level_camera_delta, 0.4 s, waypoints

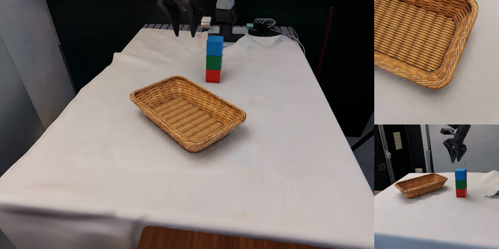R -13 275 812, -17 85 -49, -87 10 49, 55. Camera 453, -2 62 79, 100 3 0

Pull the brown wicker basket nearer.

R384531432479539484501
